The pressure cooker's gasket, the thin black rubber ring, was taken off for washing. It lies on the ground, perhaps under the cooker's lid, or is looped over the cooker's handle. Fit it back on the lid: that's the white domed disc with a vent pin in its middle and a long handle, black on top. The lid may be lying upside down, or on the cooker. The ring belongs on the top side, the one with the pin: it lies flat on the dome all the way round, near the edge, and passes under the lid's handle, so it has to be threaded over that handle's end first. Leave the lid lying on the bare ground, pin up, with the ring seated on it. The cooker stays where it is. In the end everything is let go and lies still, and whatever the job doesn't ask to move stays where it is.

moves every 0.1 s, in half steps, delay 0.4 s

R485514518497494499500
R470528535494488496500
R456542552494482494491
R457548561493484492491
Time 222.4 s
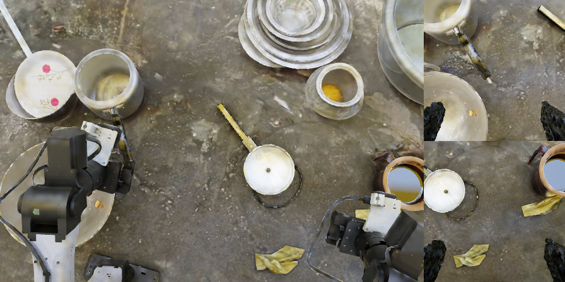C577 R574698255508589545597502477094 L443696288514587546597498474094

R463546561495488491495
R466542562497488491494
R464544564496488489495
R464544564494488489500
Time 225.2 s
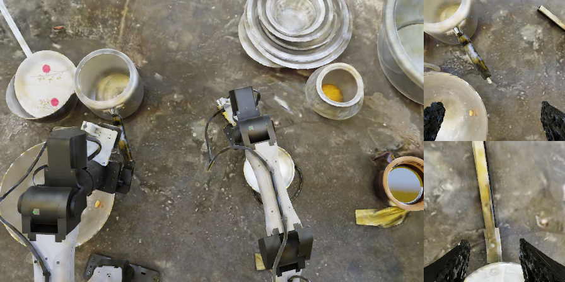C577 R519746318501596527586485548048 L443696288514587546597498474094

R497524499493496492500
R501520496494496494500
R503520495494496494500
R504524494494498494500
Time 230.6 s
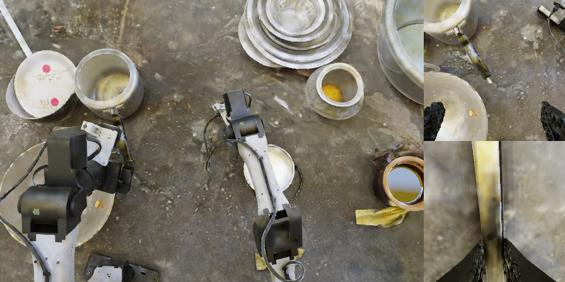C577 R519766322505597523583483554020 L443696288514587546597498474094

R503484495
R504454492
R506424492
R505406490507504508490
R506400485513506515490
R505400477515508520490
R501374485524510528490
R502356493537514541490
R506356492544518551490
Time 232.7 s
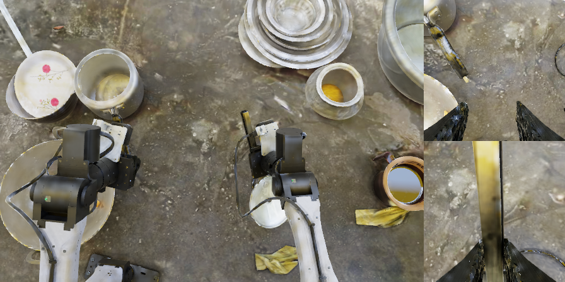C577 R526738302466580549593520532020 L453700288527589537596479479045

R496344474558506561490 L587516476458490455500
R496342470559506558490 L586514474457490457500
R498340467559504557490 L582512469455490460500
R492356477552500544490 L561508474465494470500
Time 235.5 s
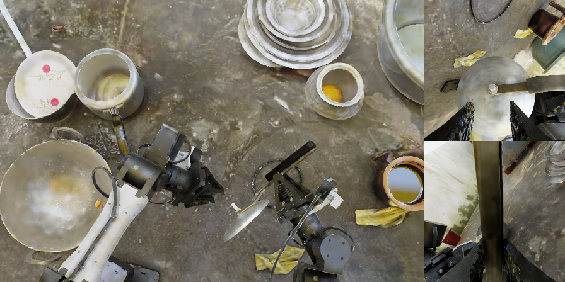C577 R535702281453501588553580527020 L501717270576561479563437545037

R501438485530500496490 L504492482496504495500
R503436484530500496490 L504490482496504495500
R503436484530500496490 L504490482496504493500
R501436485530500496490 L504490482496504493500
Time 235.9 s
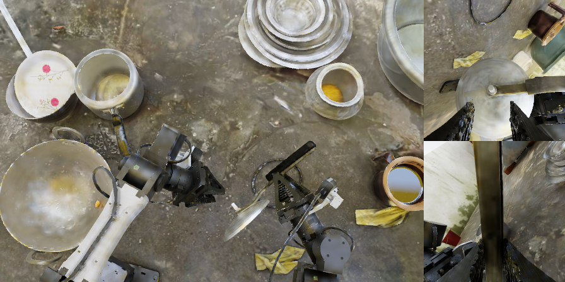C577 R535702281453501588553580527020 L502717271576561480563437546037

R501436485530500496490 L503490482496504495500
R501436485530500496490 L503490482494504496500
R501436485530500496490 L503490482494504496500
R501436485530500496490 L503490482494504496500
R501440485528500497490 L503490482494504496500
R501444485526500496490 L503490482494504496500
R499450485522500497490 L503490482496504495500
R498458488518498498490 L504492486496502495500
R499460490518498498490 L501494489
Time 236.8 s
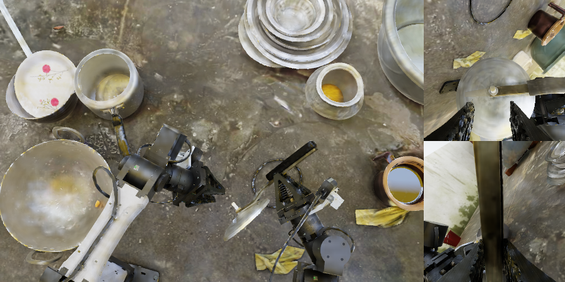C577 R535701281453499588553579529020 L502717271577561480563437545037

R499462490516498499490 L499496490
R499462490516498499490 L499496490
R497464491516498499490 L499496490
R497464491516498499490 L497496491
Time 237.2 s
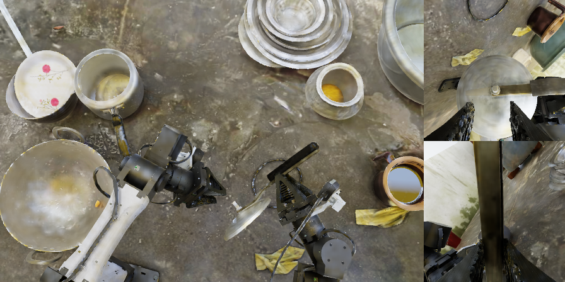C577 R535699280454497589554578531020 L502716270577560478562436545037

R497466491515498499490 L497496491
R497466491514498498490 L497496492
R497468491514498498490 L497496492
R497468491515498499490 L497496492
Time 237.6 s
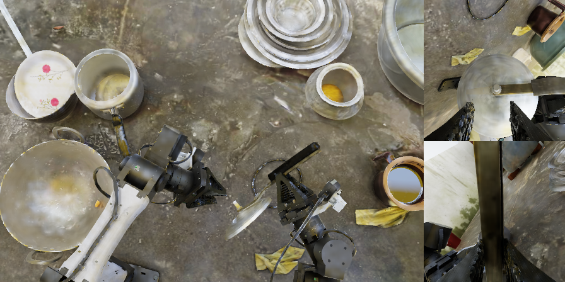C577 R535698280454496589554578531020 L503716270577559478562436545037

R497468491515498499490 L497496492
R497468491514498498490 L497496492
R496468489514498498490 L497496492
R494468489514498498490 L497496492
R496468489514498498490 L498496494
R496468489515498499490
R494468489515498499490
R496468489514498498490
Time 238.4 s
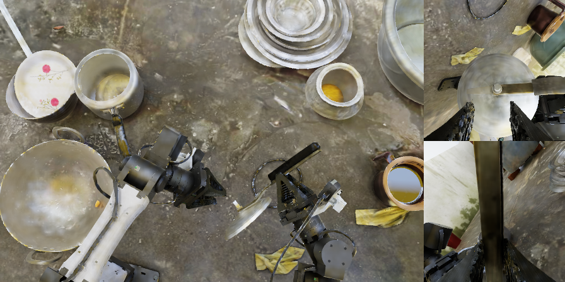C577 R535698280454496589554578532020 L503716269578559478562436546037

R497466491514498498490
R495464491515498499490
R495464491515498499490
R497464491515498499490
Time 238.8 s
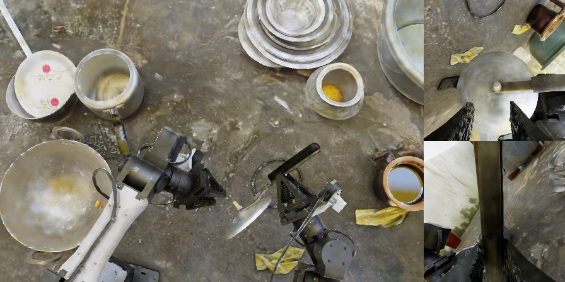C577 R535699280454496589554578531020 L502716269578559478561436546037

R495464491515498499490
R495464491514498498490
R497464491514498498490
R497464491515498499490
R495464491515498499490
R495464491514498498490
R497464491514498498490
R497464491515498499490
R495464491515498499490
R494464489515498499490
R495464491514498498490 L517510494501496502500
R497464491515498499490 L532516489499494504500
R495464491515498499490 L535516493502492506500
R495466491515498499490 L535514512508490506500
R497464491514498498490 L528516522512488504500
R497464491514498498490 L526518523512488504500
R495464491515498499490 L524516522512488504500
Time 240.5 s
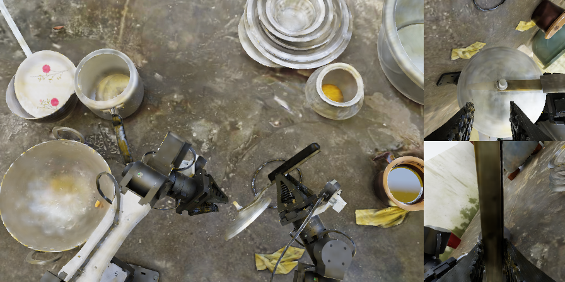C577 R535699280454496589554578531020 L505717264577559474563439548037

R494464489515498499490 L521510525514490504500
R494464489514498498490 L519508525513492502500
R497464491514498498490 L519510525513492502500
R495464491515498499490 L518514523513492502500
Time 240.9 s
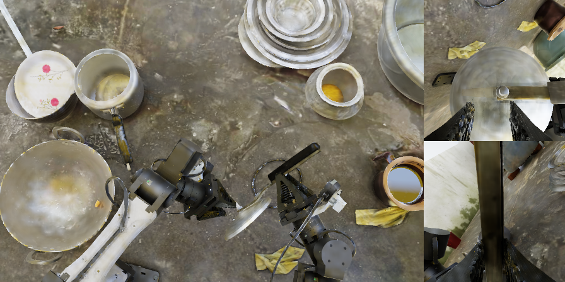C577 R535699280454496589554578531020 L508719263576560475563441550037

R495466491515498499490 L518514522513494502500
R495466491514498498490 L512510523513494502500
R495464491515498499490 L510506524513494502500
R495464491515498499490 L510506524513496502500
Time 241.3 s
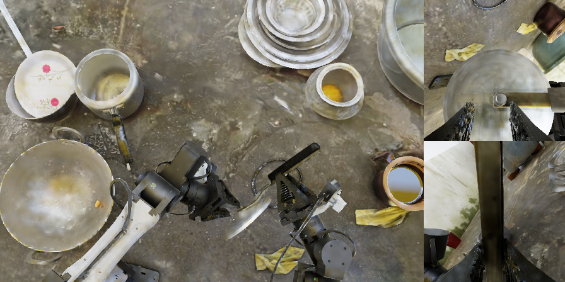C577 R535698280454496589554578531020 L511720262576560477562441551037

R494464489515498499490 L509506522513496502500
R494464489515498499490 L508506523513496502464
R495464491515498499490 L508506523513496502464
R497462491515498499490 L507508521511496503484
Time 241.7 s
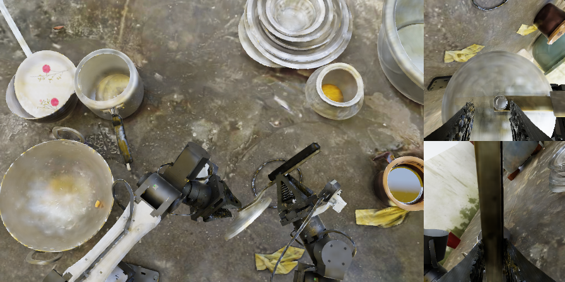C577 R536699280454496589555578532020 L512721262576561477562441552037

R497460492515498499490 L502512518508494506493
R497460492515498499490 L501512516508494506493
R497460492515498499490 L501512516508496506493
R497460492515500499490 L502512518508494506493
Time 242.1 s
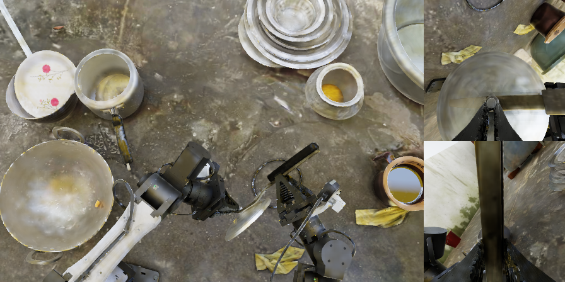C577 R535699280454497589555578532020 L512721263577560478561439550008

R497460492515498499490 L502512518508494506493
R497460492515498499490 L502512518508494506493
R497460492515498499490 L502512518508496506493
R497460492515500499490 L502512518508496506493
R497460492515500499490 L501512516508496504493
R497460492515500499490 L501512516508496504493
R497460492515498499490 L501512516506494504493
R497460492515498499490 L501512516508494506493
R497462492515500499490 L501512516508496506493
R498464494515500499490 L501514516506494506493
R498464494513500500490 L501514516506496504494
R498464494513498500490 L501514516506496504493
R498464494513498500490 L501514516506494504494
R497464492513498500490 L502514518506494506494
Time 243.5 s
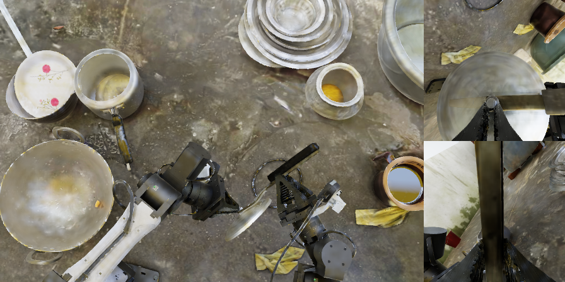C577 R535699280454496589555577532020 L513720263577560479561438549008

R498464494513500500490 L501514516506494506494
R498464494513500500490 L501514516506494506494
R498466494513500500490 L501514516506496504493
R498466494513498500490 L501514516506496504494
R498466494513498500490 L501514516506496504494
R496466495513498500490 L500514519506494506494
R498466494513500500490 L501514516506494506514
R498466494513500500490 L502514514506494506514
R498466494513498500490 L502514514506496504511
R497474497511498501490 L502510514505496503500
R497476499508498499490 L502510512506496504500
R497478499508500499490 L502512512506498504500
R497480499506500500490 L500512513504498505500
R497480499506500500490 L500512513504498505500
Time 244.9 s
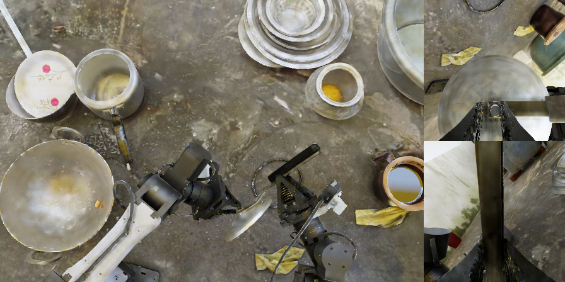C577 R535697279454494588555577534020 L513721263577560480561439550020

R497480499506500500490 L499512511504498505500
R497480499506500500490 L499512511504498505500
R497480499506500500490 L499512511506498504500
R499480498506500500490 L499512511506498504500
R499480498506500500490 L500512513504498505500
R499482498506500500490 L499512511504498505500
R499482498506500500490 L499512511504498505500
R500482500506500500490 L499512511504498505500
R500484500506500500490 L499512511504498505500
R499484498506500500490 L499512511504498505500
R499484498506500500490 L499512511504498505500
R499484498506500500490 L501510510
R499484498506500500490 L501510508
R499484498506500500490 L501510508
R500484500 L500510506
R500486500 L500510506
R500488500 L499510504
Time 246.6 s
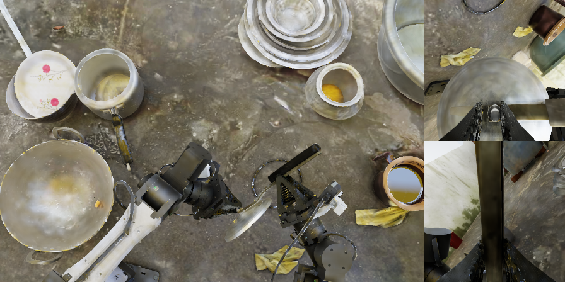C577 R535696279454493588554577535020 L513721264577560481561438550020

R500490500 L499510504
R500490500 L499510503
R500492500 L499510503
R500492500 L499510503
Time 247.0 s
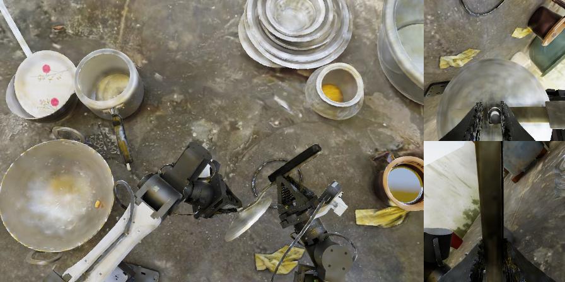C577 R535696279454492588554576535020 L513721264577560481561438549020

R500492500 L499510503
R500492500 L499510503
R502492499 L499510503
R502492499 L499510503
R503492501 L499510503
R500492500 L499510503
R500492500 L499508504
R503494501
R503496501
R503496501
R501496502
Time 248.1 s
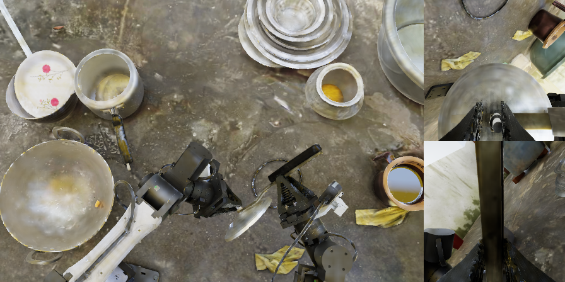C577 R535695279453491588554576536020 L513722265577562483561438549020

R503496501
R503496501
R503496501
R501496502
R501496502
R501496502
R503496501 L499488496
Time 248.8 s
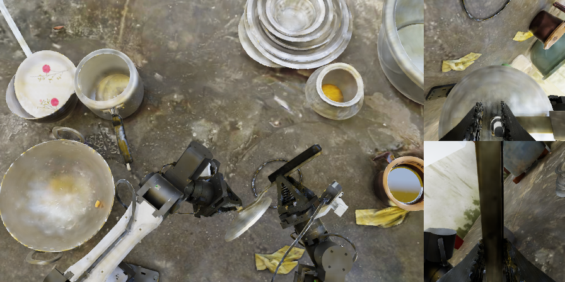C577 R535695279453491588554576536020 L513722265576562483562438549020

R503496501 L499480496
R503496501 L497480497
L499484496
R502506506 L499490498
R502508506 L499492498
R502508506 L499492498
R504508505 L499490498
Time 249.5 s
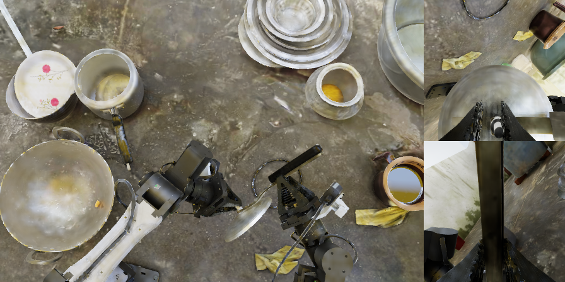C577 R535693279453489588553576538020 L513721265576563482562439549020

R504508505 L499492498
R504508505 L499492498
R502508506 L499492498
R502508506 L499492498
R504508505 L499492498
R504508505 L499492498
R504508505 L499492498
R502508506 L499492498
R502508506 L499492498
R502508506 L501492497
R504508505 L501492497
R504508505 L501492497
R504508505 L500492500
R502508506 L500492500501500497480
R502508506 L502492499501500497480
R506508506 L499500496499500498493
R507508508 L499500498499500498493
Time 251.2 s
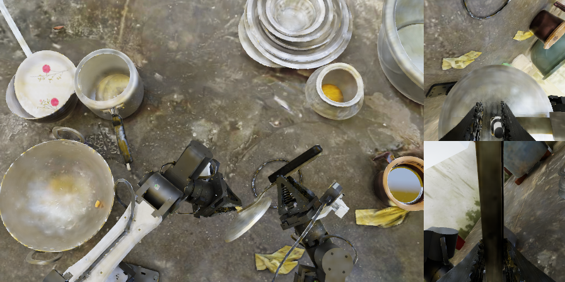C577 R535693279453489588553576538020 L513721265576563482562439549020

R507508508 L499500498499500498493
R507508508 L499502496
R509508508
R509508508
R507508508 L499500496
R507508508 L499500496
R507508508 L499500496
R507508508 L499502496
R507508508 L501502496
R506508506 L501500496
R506508506 L501500496
R506508506
R506508506
R506508506
R506508506 L499502496
R506510506 L499502496
R506512506 L498504494
R506512506 L498504494
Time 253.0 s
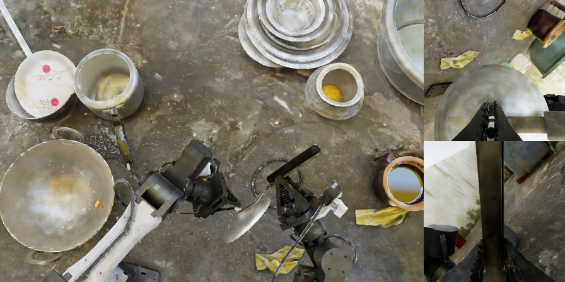C577 R534693278452489587553575539020 L513719265576562482562438549008

R506512506 L496504495
R506512506496504499540 L496504495
R506512506496502499540 L498504494
R504516505494502500537 L499502496
R498542501486496502509 L509484508506500494493
R496546501485496501505 L512482511508500491493
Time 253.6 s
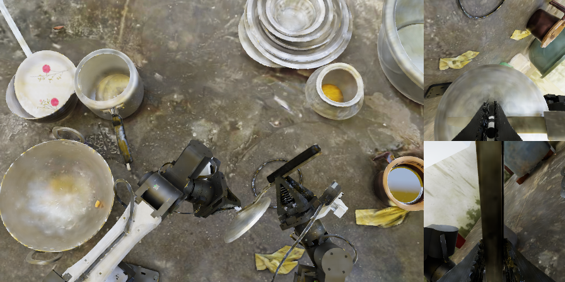C577 R534692278452489587554575539020 L513719265577562483561437548008

R494550500484494501500 L515480512510500491493
R494550500484494501500 L513480515511500490493
R494550500484494501500 L513478515511500488493
R494550500484492501500 L513478515511500488493
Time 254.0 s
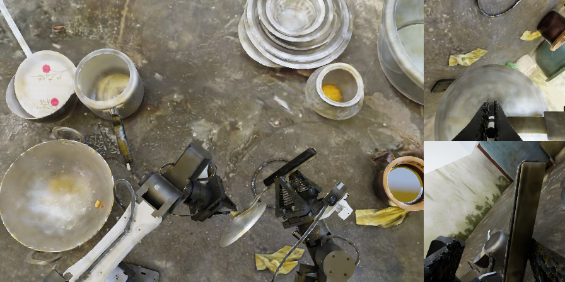C577 R536688279455485588556572541065 L511723263573565479564444552008

R494550500484492501500 L515478514511500488493
R497572478478490503500 L515478514511500488493
R501594458470486504500 L515478514511500488493
R500616437463482504500 L515476514511500488493
R488624445460480505500 L516474516511502488493
R491626442458478507500 L516474516513502487493
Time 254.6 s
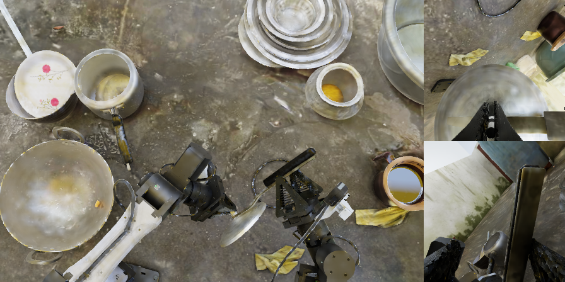C577 R536687279456484589556572541066 L511723263573565479565444552008

R503620434459478511500 L518472515513502487493
R514614426460480513500 L518472517514502485493
R508606436452478507488 L506482532528508491493
R503602451442476502488 L494494544543514496493
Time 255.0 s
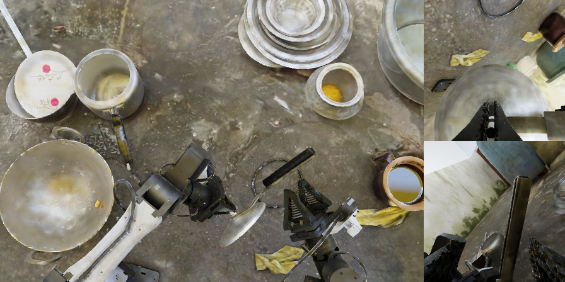C577 R541688272458484589559570540066 L510723262572566479565446553008

R492600469443474506493 L485504551555520501493
R477588476455474511500 L481508557560524503493
R467594482460474519500 L480516555561526505493
R470586485465478522500 L476526550561528507493
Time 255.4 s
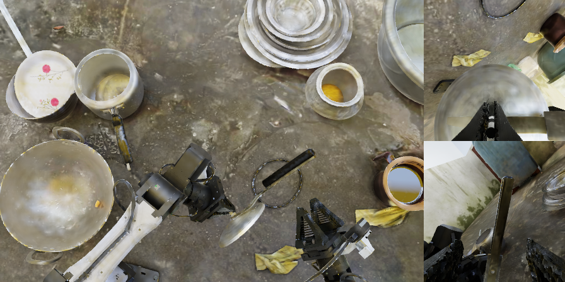C577 R548692263461489591564569535058 L510724263571567479566445551008

R481588487460482519494 L485520549556524505493
R490592489455482517494 L491512549551522502493
R494594487451484516491 L503494554551518496493
R496604487447484518494 L509484558552518491493
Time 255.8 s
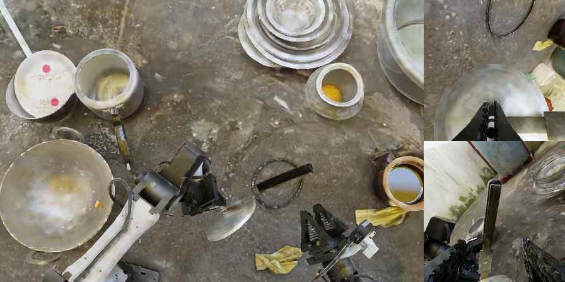C577 R549694261459500591566569530055 L504728267565575487574441532008

R490608482445486518493 L503490560557518494493
R489606478447488518500 L494492565562522496493
R487600475449490517494 L489494569567524499493
R492598475448494515500 L488492571571524500493
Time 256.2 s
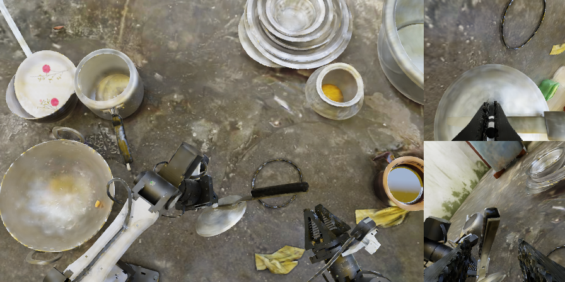C577 R552697262460509591569568524045 L500734270558581493581444515008

R492604475441494511495 L488492573572524502493
R489610474433492507500 L489490575575524503493
R487618473427492507500 L490488579575524503493
R481622468424494506500 L491488581575524503493
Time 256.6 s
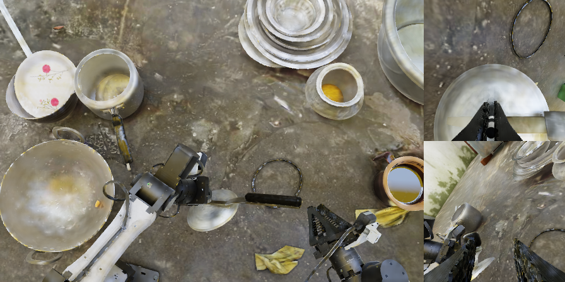C577 R555703263461525589572568513037 L495739274553585503585447496008

R474624464422494505500 L491486583575524503493
R474616464422496505500 L492482585575524503493
R475606464429498507500 L490480585577524502493
R474598460436500511500 L491476587577522502493
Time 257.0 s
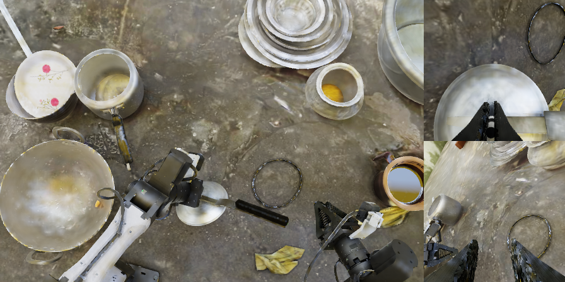C577 R560711265466546582577563496033 L490744277548586516587457474008

R470590455441500513500 L491474587578522502493
R467582456444500514500 L493470589578522502493
R465580459444500516500 L500484582565518500493
R463580459444502516500 L507496573552512498493
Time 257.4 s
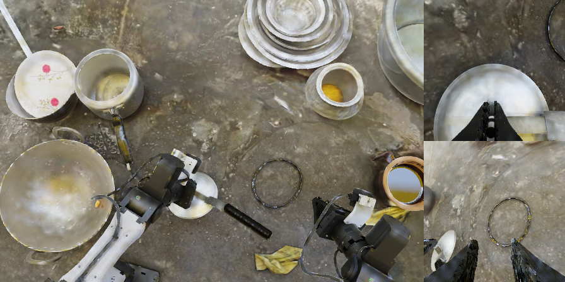C577 R562720267472566570583554482033 L485749281544585528585470456008

R465580457444502516500 L517484566542506493493
R462578456444504514500 L521476558533502491493
R464576455442504515500 L525448557530500488493
R462576454442504515500 L530430553527498485493
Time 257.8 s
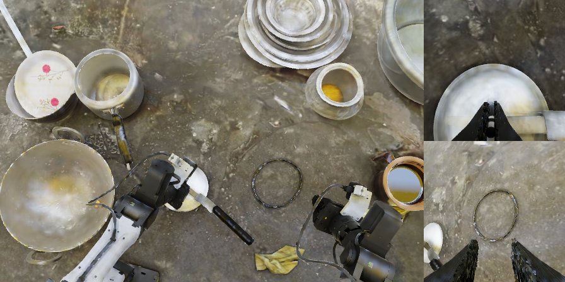C577 R564725268478577559586544474033 L480755285543581540580487441008

R463578451441504513500 L529434549525496486493
R462578447441506513500 L527434550525496486493
R461584452434506509500 L525434551524496484493
R463590457425508504500 L525434551524496484493
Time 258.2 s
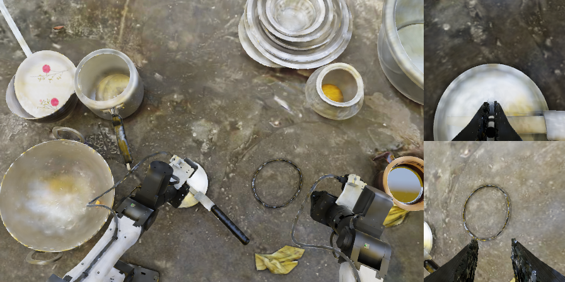C577 R564730271484586548588535467033 L480757287544578545577494436008

R462598460418508500500 L525434551524496484493
R462600456413510497500 L525434551524496484493
R465604444419512497500 L525434551524496484493
R469602432428514498500 L525434551524496484493
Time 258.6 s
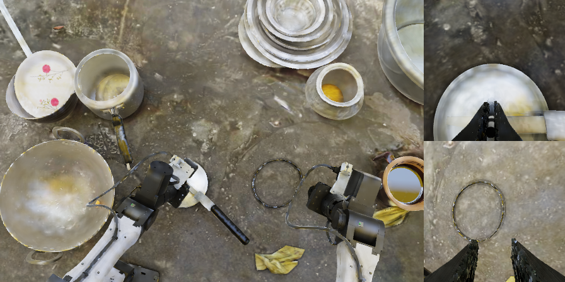C577 R564735274489593536589525462033 L479757287544578545577494436008

R472594421435512502500 L524438547522496484493
R474582416446510507500 L519448540521496487493
R472574416453508509500 L516464529515496489493
R469568413458508512500 L511476520510496492493
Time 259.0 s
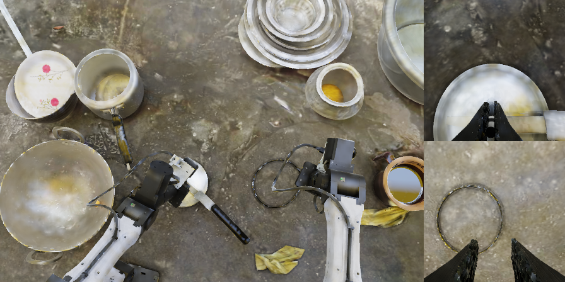C577 R562745283498599516590509457033 L480756288544577546577494436008

R469572413458506514500 L508478518510498492493
R467576412458506514500 L508480518510498492493
R468572416460506513500 L508478518511498494493
R468566416461506515500 L510480518511498494493
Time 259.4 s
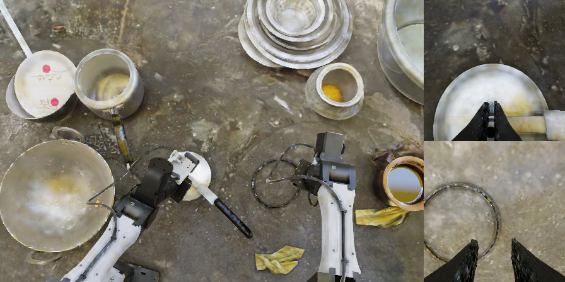C577 R563751282502600508589502454033 L481752291546573550577495436008

R466560416461504515500 L510480518510498492493
R469552413459504516500 L508478518510498492493
R471544411457504516500 L508478518511498494493
R472542408455504517500 L510480518511498494493
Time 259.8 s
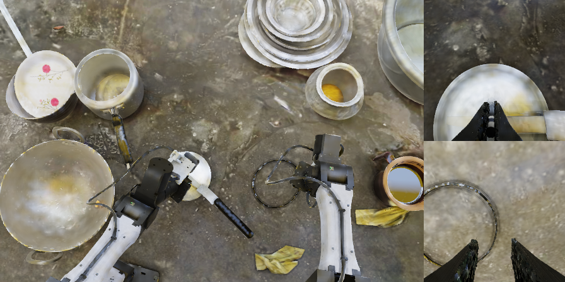C577 R563754282502600507588501453033 L481752291546573550577495437008

R472540410457502516500 L510480518510498492493
R471540411457502516500 L508480518510498492493
R469540411457502516500 L508478518511498494493
R469542411457502516500 L510480518510498492493
R469540411457502516500 L510480518511498494493
R469540411457502516500 L508478518511498494493
R469540411457502516500 L508478518510498492493
R469540411457502516500 L508480518510498492493
R469540411457502516500 L508480518511498494493
R470538415459502516500 L510480518511498494493
R472528423465502514500 L510480518511498494493
R477516436472502511500 L508480518510498492493
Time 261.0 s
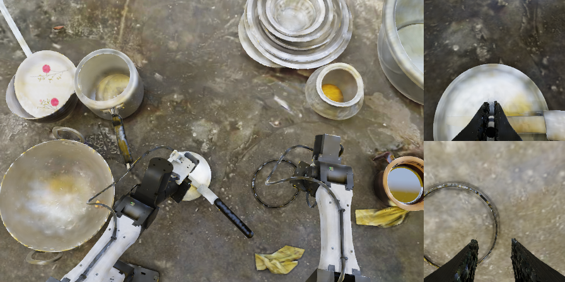C577 R563755282503600507588501453033 L481752291546573550577495437008

R481508447478502509500 L508480518510498492493
R481506449478504511500 L508480518511498494493
R481506449478504511500 L510480518511498494493
R482506451478502511500 L510480518510498492493
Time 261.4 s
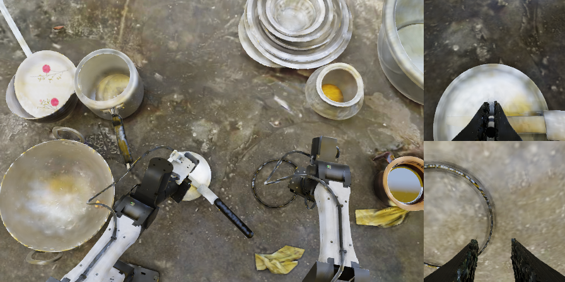C577 R562759277501600498588498453033 L481752291546573550577495437008

R480506452480502509500 L508478518510498492493
R480506452480502509500 L508478518511498494493
R481506454480502509500 L510480518511498494493
R482506453480504509500 L510480518511498494493
R484506453480504509500 L508480518510498492493
